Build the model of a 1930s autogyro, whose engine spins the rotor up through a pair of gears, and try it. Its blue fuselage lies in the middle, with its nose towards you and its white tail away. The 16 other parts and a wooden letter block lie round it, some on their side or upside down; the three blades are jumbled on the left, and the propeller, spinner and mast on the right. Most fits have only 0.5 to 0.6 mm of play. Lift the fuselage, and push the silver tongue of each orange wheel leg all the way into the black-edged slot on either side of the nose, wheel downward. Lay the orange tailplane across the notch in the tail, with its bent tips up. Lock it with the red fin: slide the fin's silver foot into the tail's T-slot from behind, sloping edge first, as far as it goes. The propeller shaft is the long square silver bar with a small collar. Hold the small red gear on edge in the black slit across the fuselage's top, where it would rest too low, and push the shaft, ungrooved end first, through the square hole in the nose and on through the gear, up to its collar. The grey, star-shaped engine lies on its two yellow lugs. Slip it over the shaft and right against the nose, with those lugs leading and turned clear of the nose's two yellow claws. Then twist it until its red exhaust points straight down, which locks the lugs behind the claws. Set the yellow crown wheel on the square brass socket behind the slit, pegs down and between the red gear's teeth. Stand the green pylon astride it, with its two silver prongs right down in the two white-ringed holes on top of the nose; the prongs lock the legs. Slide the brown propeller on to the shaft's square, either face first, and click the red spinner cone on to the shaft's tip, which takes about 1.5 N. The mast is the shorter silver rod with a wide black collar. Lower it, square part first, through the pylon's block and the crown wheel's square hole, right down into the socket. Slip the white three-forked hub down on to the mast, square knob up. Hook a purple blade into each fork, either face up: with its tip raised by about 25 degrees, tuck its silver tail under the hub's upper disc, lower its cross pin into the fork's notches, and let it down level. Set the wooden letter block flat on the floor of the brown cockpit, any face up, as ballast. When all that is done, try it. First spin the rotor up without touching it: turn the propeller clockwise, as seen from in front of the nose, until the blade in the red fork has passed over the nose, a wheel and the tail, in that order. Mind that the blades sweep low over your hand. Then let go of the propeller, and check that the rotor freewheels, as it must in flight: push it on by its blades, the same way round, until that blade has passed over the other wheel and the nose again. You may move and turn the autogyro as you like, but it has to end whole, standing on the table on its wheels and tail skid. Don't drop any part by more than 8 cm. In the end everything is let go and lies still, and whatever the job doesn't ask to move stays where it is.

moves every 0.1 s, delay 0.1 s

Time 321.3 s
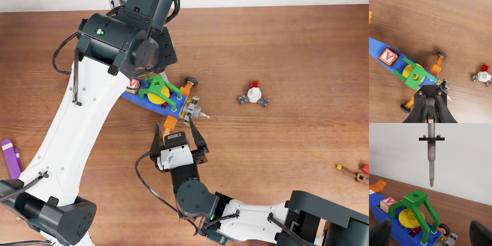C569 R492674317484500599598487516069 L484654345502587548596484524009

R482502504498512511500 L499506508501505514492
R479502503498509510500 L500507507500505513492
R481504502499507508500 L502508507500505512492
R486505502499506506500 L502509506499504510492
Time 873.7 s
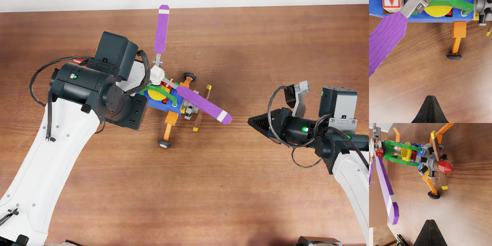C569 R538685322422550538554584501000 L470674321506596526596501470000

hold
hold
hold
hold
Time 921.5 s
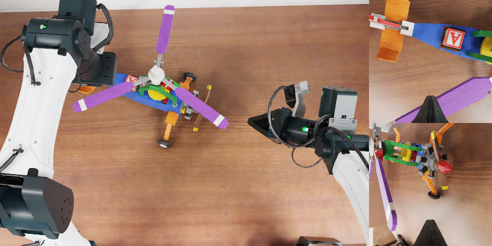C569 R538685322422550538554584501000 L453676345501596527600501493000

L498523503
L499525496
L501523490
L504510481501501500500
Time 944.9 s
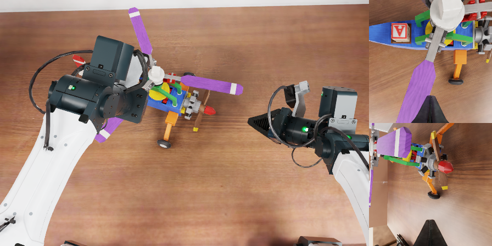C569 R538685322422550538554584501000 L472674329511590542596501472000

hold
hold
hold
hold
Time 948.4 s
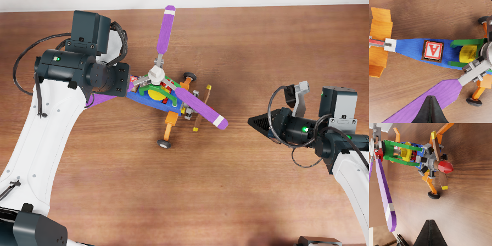C569 R538685322422550538554584501000 L461675342505590542599501485000

L500502499
hold
hold
hold
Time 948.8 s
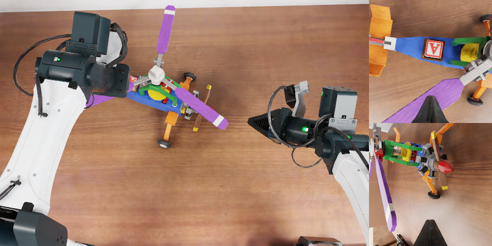C569 R538685322422550538554584501000 L461675342505591542599501485000

L498489510501499500500
L496479520501498500500
L496492524
L497508522503498500500
L499521512
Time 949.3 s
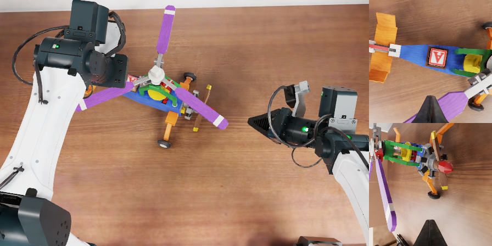C569 R538685322422550538554584501000 L460674348505590544599501487000

L499529503
L499529495
L499525491
L501514481499501500500
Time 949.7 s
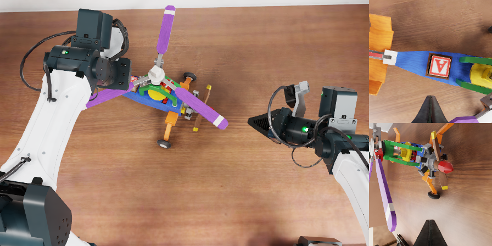C569 R538685322422550538554584501000 L460684349505590542599501488000

L504501473501503500500
L511490468503505500500
L516484469505507500500
L521486473504508500500
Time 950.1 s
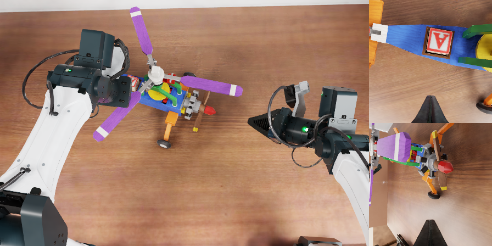C569 R538685322422550538554584501000 L461689340505592539599501486000

L520489477503508500500
L518491482503507500500
L516492484503506500500
L516491487503506500500
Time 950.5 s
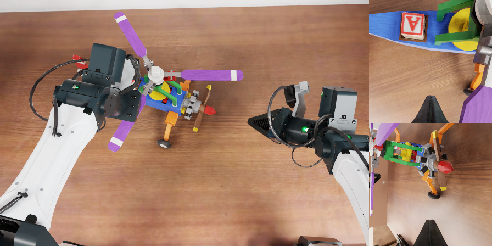C569 R538685322422550538554584501000 L467688333508591540598501479000

L516490489503506500500
L513481491503505500500
L510471492502504500500
L506460495503503500500
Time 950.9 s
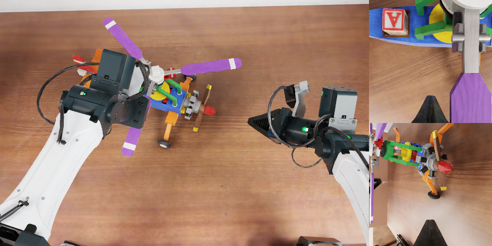C569 R538685322422550538554584501000 L470687328509593536596501473000

L506447503507502498500
L505457505507502498500
L505470503506501499500
L504480501505501499500
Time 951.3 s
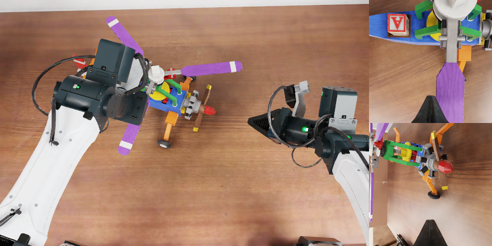C569 R538685322422550538554584501000 L471679329510592538596501473000

L504483500504502499500
L503483501504501499500
L503483501504501499500
L503485501504501499500
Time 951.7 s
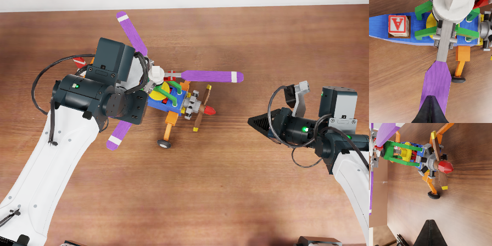C569 R538685322422550538554584501000 L471677329510592538596501473000

L502489500503501500500
L501494500
L500498500
hold
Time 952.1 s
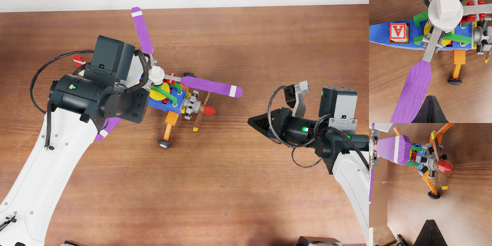C569 R538685322422550538554584501000 L472674329512590541596501472000

hold
hold
hold
hold
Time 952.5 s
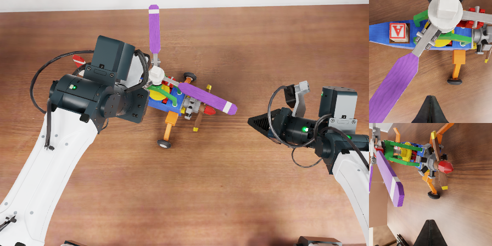C569 R538685322422550538554584501000 L472674329512590541596501472000

hold
hold
hold
hold
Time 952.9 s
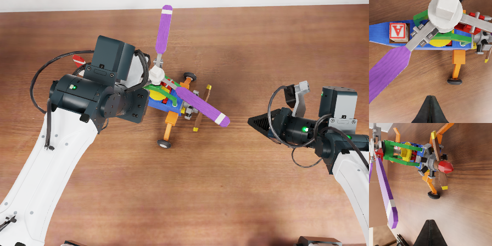C569 R538685322422550538554584501000 L472674329512590541596501472000

hold
hold
hold
L492490509500497500500
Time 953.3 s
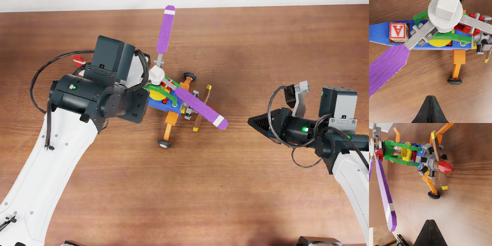C569 R538685322422550538554584501000 L472674329511590541596501472000

L484480518500495500500
L480486526501493500500
L479504527499492500500
L482517521496494501500
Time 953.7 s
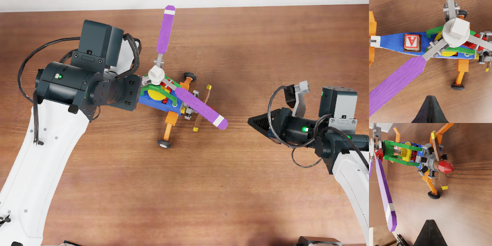C569 R538685322422550538554584501000 L468667333510589544597501477000

L486516518497495500500
L489514516499496500500
L491513514499497500500
L492515511498497500500
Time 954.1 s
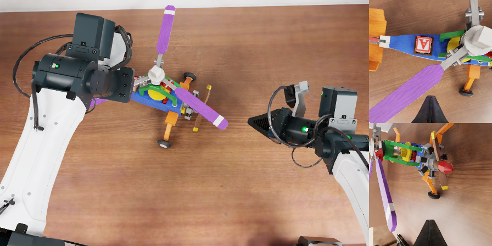C569 R538685322422550538554584501000 L464669338507590544598501482000

L492518510498497500500
L492518510498498500500
L492521507497498500500
L493524505495498501500
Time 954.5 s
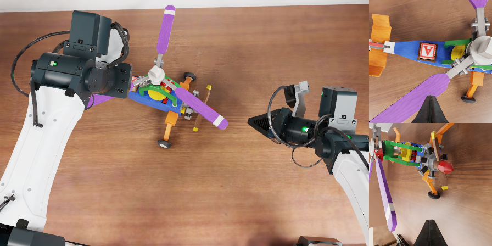C569 R538685322422550538554584501000 L463669340507588546599501484000

L494524503494498501500
L495523502494499501500
L495521501495499501500
L495519501495499500500
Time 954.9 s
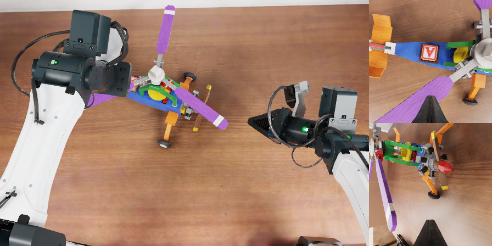C569 R538685322422550538554584501000 L463670341507589546599501484000

L495519501495499500500
L495519501496499500500
L497517500496499501500
L499511499497500500500
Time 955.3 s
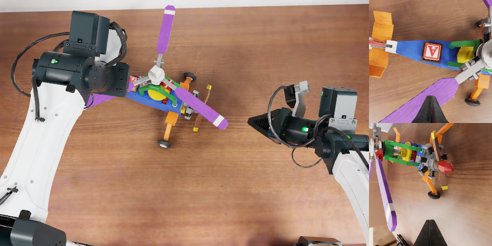C569 R538685322422550538554584501000 L462674341506590543599501485000

L500504500
hold
hold
hold
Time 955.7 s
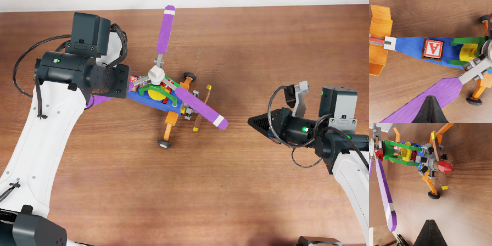C569 R538685322422550538554584501000 L461675341505590542599501486000

hold
L498490511500499500500
L496479521
L496492526502498500500
L497507523504498499500
L499520513
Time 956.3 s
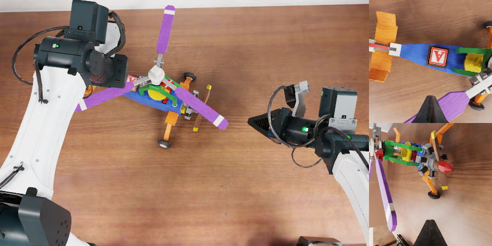C569 R538685322422550538554584501000 L460674348505590544599501488000

L499529503
L501528495
L502524491
L504513481500502500500
